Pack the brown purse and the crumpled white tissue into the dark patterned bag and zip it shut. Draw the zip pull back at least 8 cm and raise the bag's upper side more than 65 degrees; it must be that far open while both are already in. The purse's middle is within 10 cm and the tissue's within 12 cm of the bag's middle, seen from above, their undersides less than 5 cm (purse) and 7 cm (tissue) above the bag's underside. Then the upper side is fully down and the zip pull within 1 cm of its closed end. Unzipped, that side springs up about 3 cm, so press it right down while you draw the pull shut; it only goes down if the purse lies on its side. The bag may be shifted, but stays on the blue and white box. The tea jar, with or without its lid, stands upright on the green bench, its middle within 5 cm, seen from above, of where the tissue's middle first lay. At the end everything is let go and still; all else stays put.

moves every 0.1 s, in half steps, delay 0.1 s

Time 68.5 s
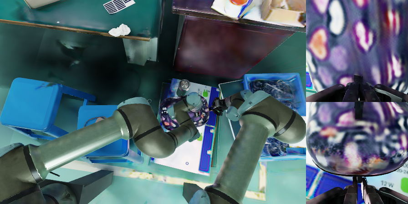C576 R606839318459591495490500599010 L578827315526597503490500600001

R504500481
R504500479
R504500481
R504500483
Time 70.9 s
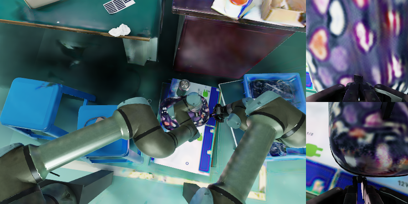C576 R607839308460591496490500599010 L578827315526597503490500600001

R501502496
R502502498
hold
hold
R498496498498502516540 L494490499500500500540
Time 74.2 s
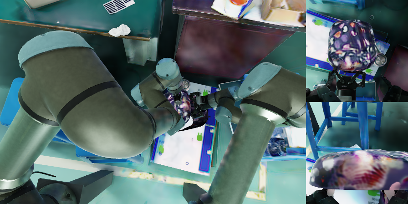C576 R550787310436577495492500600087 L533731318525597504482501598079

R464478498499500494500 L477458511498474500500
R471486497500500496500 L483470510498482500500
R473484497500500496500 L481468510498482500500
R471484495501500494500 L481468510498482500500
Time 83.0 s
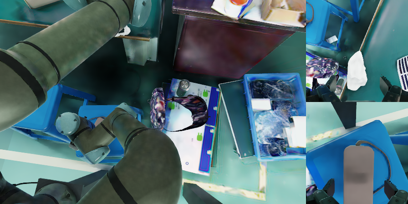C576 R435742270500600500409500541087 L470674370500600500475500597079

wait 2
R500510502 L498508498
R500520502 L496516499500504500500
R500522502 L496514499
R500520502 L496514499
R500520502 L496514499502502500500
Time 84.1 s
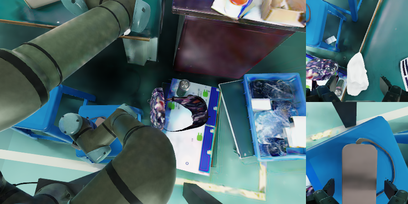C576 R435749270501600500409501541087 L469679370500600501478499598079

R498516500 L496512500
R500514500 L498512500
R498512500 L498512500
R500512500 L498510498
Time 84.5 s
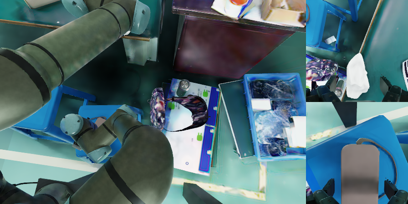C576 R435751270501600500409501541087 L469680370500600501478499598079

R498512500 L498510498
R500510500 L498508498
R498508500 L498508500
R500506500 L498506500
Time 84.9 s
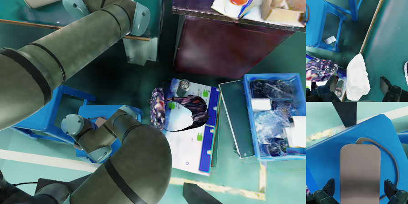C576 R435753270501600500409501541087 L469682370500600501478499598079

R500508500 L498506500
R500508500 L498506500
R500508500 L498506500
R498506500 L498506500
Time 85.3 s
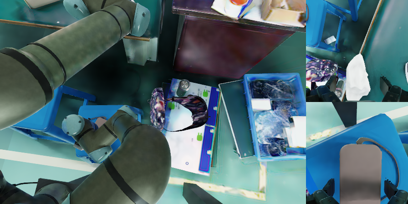C576 R435754270501600500409501541087 L469683370500600501478499598079

R498506500 L498504498
R498506500 L498504498
R500506500 L500504498
R500506500 L500504500
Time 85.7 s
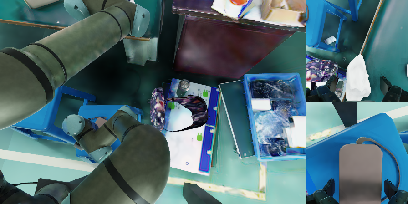C576 R435755270501600500409501541087 L469683370500600501478499598079

R500508500 L500504500
R500508500 L500504500
R498506500 L500504500
R498504500
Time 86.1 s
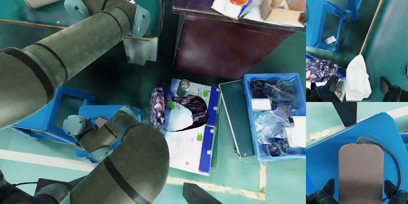C576 R435756270501600500409501541087 L469684370500600501478499598079

hold
hold
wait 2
R500500500500500500460 L500500500500502498460
R500500500500500500460 L500500502500502498460
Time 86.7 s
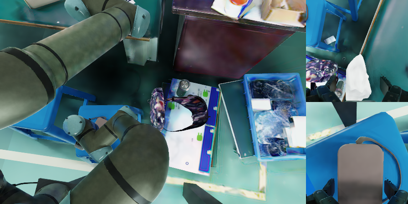C576 R435756270501600500409501541087 L469684370500600501478499598077

R500500500500500500460 L500500500500502500460
R500500500500500500460 L498500500500500500460
R500500500500500500460 L500500500500500500460
R500500500500500500460 L500500500500500500466
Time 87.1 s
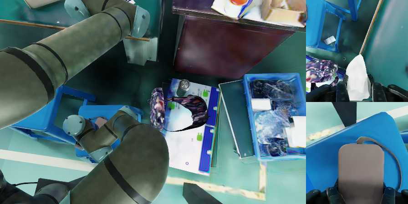C576 R435756270501600500409501541062 L469685370501600501479499598034

R500500500500500500460 L500500500500500500467
L500500500500500500467
R500480498500504500490 L500472500498500500468
R500460498500508500490 L500444500
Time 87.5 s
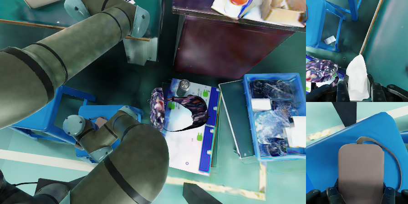C576 R435756270501600500409501542062 L469684370500600500479500598033

R512426501500520500490 L505410491500496500490
R525408507500526502490 L512398480500492498490
R554408513500538502490 L520408465500476498490
R571420519500542502490 L523426459500464500490
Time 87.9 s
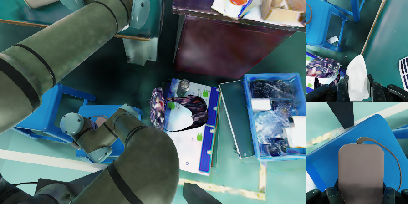C576 R439742270500600500416500555062 L470668367501600499474501596033

R585432522500548500490 L528440448502454500490
R585432522500546500490 L529440444500456500490
R585432522500546500490 L531440440500456500490
R587432521500544500490 L531442442500456500490
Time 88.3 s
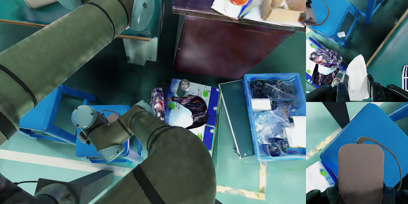C576 R455731274500600499436501577062 L475658357501600500448501585033

R587432521500546502490 L529442442500454500490
R587434521500546502490 L529442442500454500490
R583438520500544500490 L527444444500458500490
R579440518500540500490 L528448446500460500490
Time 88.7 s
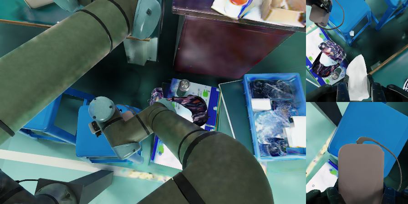C576 R470719278500600499460501592062 L481647347501600500426501567033

R550462512500526500490 L516468468500476500490
R521480505502512500490 L508486485500490500490
hold
hold
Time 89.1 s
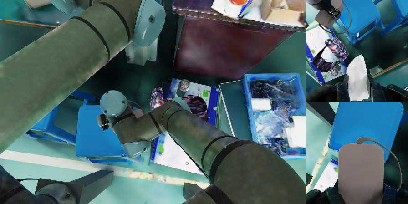C576 R476715279500600500470500596062 L483644343501600500419501559033

hold
hold
R511506511498502500490
R543522537492514499490
R591550569484528498490
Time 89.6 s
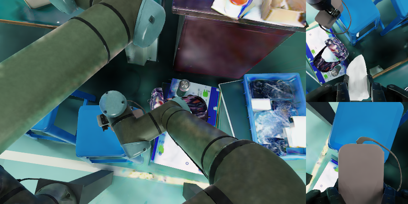C576 R478716281500600499472501596062 L483644343501600500420501559033

R642576593475544497490
R686596602469554498490
R720608598466564500490
R741616579462570505490
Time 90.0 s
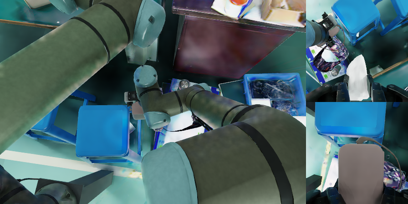C576 R509731299498598482503519598062 L483644342501600500420501559033

R748616552463572509490
R741610525463570511490
R720600503467564512490
R686584487473556511490
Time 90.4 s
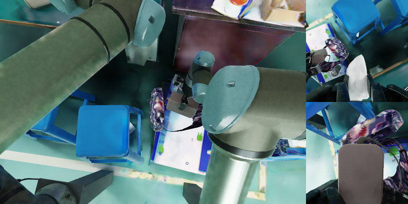C576 R547748306483592466538538584062 L483644342501600500420501559033

R640566479479542511490
R584540482487526508490
R537520489495512505490
R507506495
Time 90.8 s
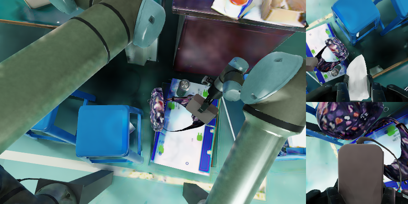C576 R571759303468587461554550567062 L483644343501600500420501559033

hold
hold
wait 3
R496508502498502502490
R490530513497508504490
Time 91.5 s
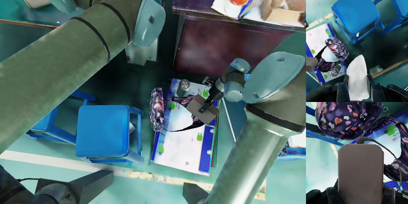C576 R571759303468586461555550567062 L483644343501600500420501559033

R481566528495518511490
R471600540494528517490
R461630545493536523490
R453650544491542525490
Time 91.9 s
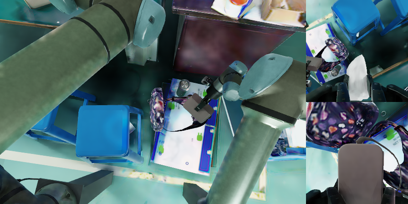C576 R566775309454582464559558557062 L483644343501600500420501559033

R446666539487546528490
R441672527485548528490
R438672518484548530490
R436664506484548530490
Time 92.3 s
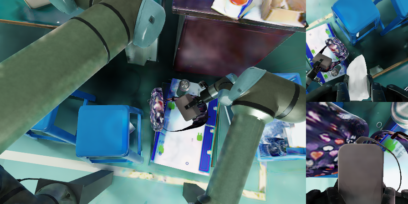C576 R556805315432569475561572533062 L483644343501600500420501559033

R439650495483546528490
R442628487483540526490
R451604482487534522490
R462578485490526517490
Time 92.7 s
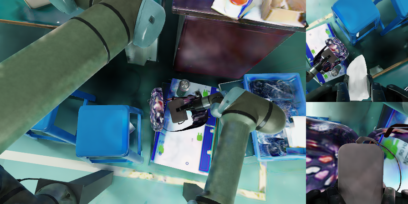C576 R547827314418556487554583512062 L483644343501600500420501559033

R476546489493516511490
R490520497497506504490
R498504500
hold
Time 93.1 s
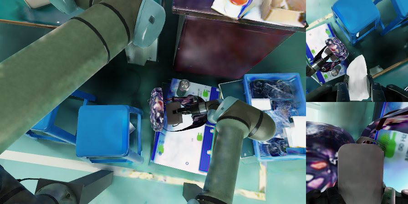C576 R542835312414550493550587504062 L483644343501600500420501559033

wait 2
R500504502
R500506502
R500510500
R500508498
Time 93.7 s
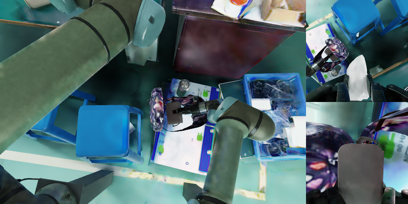C576 R543836312414550493550587504062 L483644343501600500420501559033

R500508498
R500506500
R500506500
R500506500
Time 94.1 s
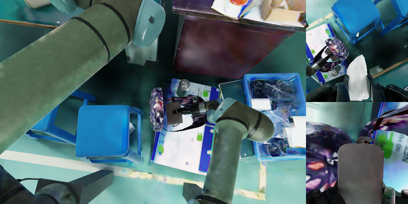C576 R543838312414550493550587504062 L483644343501600500420501559033

R500506498
R500506498
R500506500
R500506500
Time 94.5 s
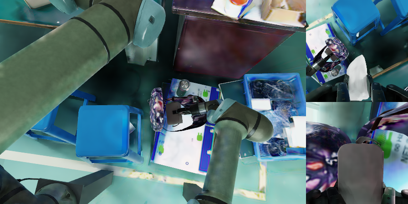C576 R543838312414550493550587504062 L483644343501600500420501559033

R500506500
R500506498
R500506500
R500506500
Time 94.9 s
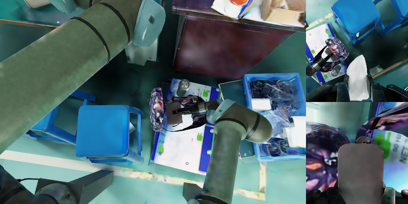C576 R543840312414550493550587504062 L483644343501600500420501559033

hold
hold
hold
hold
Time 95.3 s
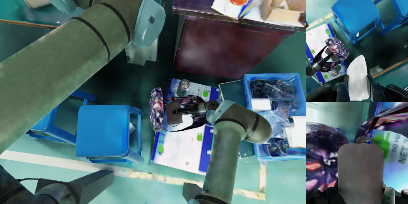C576 R543840312414550493550587504062 L483644343501600500420501559033

R510498499500500500525
R522496499502500500525
R532494502502500500525
R535492506502500500520
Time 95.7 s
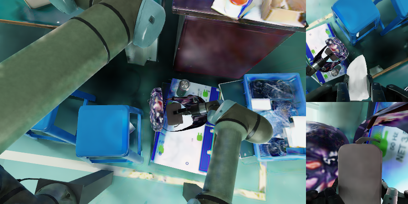C576 R545840312414550493550587504074 L483644343501600500420501559033

R533492506500500500508
R535492506
R535490508
R535490508
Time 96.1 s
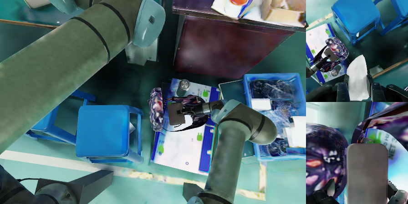C576 R551839312414550493550587504087 L483644343501600500420501559033

R537470508501496496500
R541452507503490490500
R551418508504482481500
R558400509505476475500
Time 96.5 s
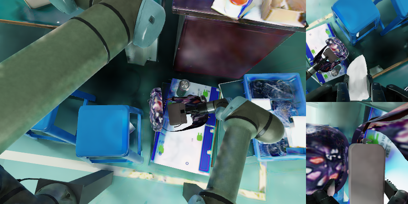C576 R558832312417554489554584508087 L483644343501600500420501559033

R567388508507472473500
R573390507509472475500
R585404504518470482500
R593412505525468489500
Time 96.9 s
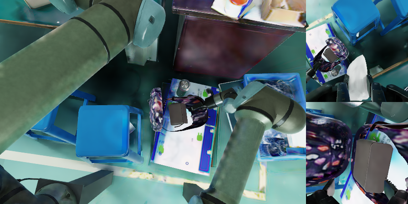C576 R570812313429567479563574522087 L483644343501600500420501559033

R603424503530468494500
R605424503530468496500
R609426501530468496500
R607426501530466494500
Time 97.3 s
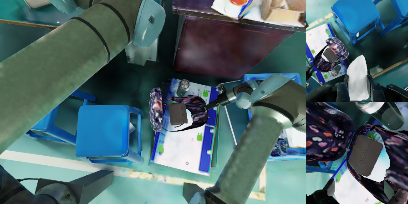C576 R588799313435573478558566548087 L483644343501600500420501559033

R609426501530466494500
R609426501530466494500
R609426501530468496500
R607426501530468494500
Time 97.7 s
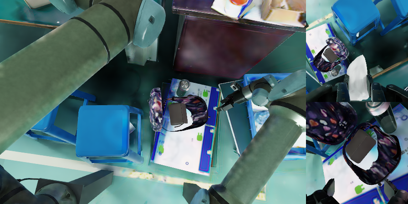C576 R607787312442579478547554570087 L483644343501600500420501559032

R593436501526472495500
R581444502522476495500
R546468500512486499500
R522484501506494499500
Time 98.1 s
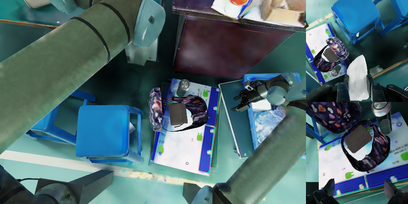C576 R622777312447583481536542583087 L483644343501600500420501559032

hold
hold
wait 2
L512512503502498500490
L551548504502494500490
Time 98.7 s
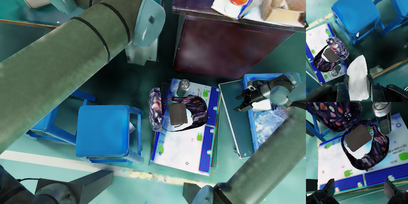C576 R622777312447583481536542583087 L483644343501600500419501559032

L601600504504488500490
L648652494506484497490
L670682477508482497490
L678696456507482495490
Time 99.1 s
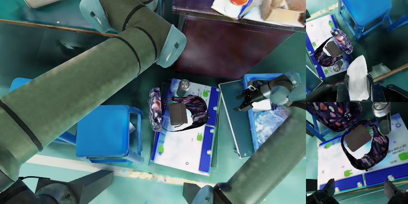C576 R622777312447583481536542583087 L506666342502600504415500552032

L666694439505480495490
L641676430505482493490
L605644433503486494490
L563594452503492496490
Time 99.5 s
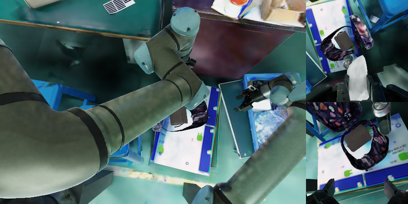C576 R622777312447583481536542583087 L533697330506599508409502542032

L527546476
L505514493
L498504500
hold
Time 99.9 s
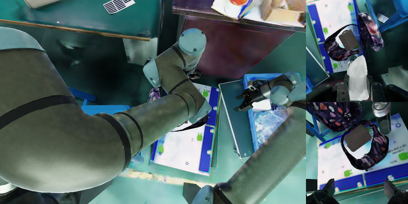C576 R622777312447583481536542583087 L536703327506599509409502541032

hold
L506508501
L523524507500496500490
L548548514502492500490
L575578519504490500490
L595604521506488499490
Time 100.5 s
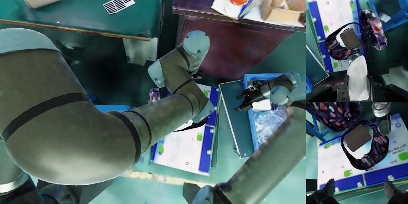C576 R622777312447583481536542583087 L543710330506599510407502537032

L609632519506484499490
L616658512508480499490
L619684501508480497490
L616704490510480497490
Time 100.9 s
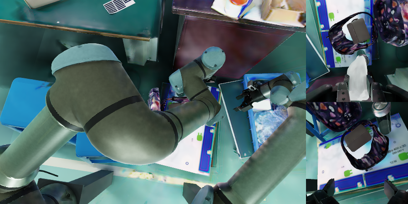C576 R622777312447583481536542583087 L564736332506599516404501527032

L606720479509478495490
L588732465509476495490
L571738451509476493490
L549736442507478493490
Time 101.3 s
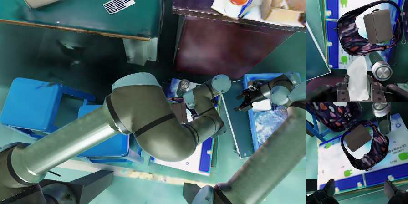C576 R622777312447583481536542583087 L581777327506597522401504513032

L528730434507478491490
L506716431507480491490
L489698429509480491490
L478674432507484493490
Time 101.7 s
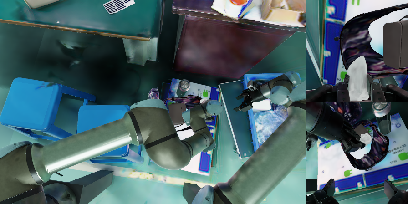C576 R622777312447583481536542583087 L584816315509596528400509501032

L470648439505486493490
L468618450503488494490
L471586461503490496490
L481552476502494498490
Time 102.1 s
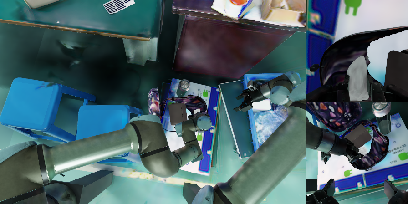C576 R622777312447583481536542583087 L580837306510595531401513493032

L491524489
L498506498
hold
hold
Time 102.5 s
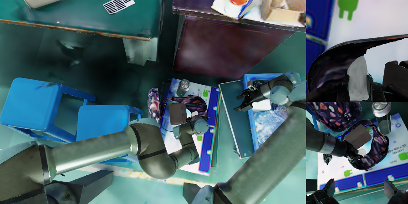C576 R622777312447583481536542583087 L578841304510594532401513492032

hold
L500504498
L500508498
L500510498
L500510498
L500508498
L498508498
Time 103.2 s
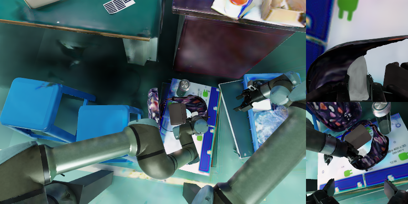C576 R622777312447583481536542583087 L578843304510594532401513492032

L498506500
L498506500
L500506500
L498506498
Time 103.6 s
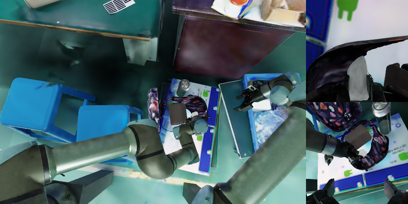C576 R622777312447583481536542583087 L578844304510594532401513492032

L498506498
L498506498
L500508500
L500508500
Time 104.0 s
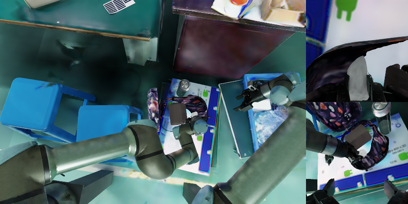C576 R622777312447583481536542583087 L578845304510594532401513492032

L500508500
L498506498
hold
hold
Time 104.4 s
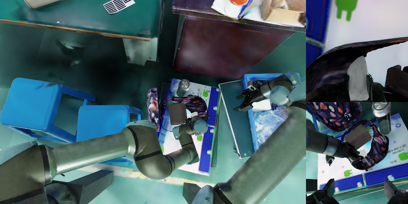C576 R622777312447583481536542583087 L578846304510594532401513492032

hold
hold
L500500500500500498521
L500500500500500498521
L499472494500500498521
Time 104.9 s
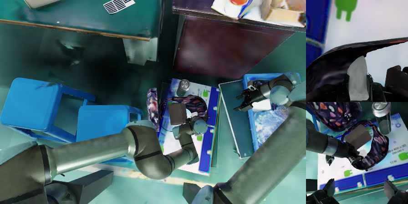C576 R622777312447583481536542583087 L578846304511594532401514492041

L501442490502500500512
L501406490498508502500
L503390494497518504500
L494386501491532509500
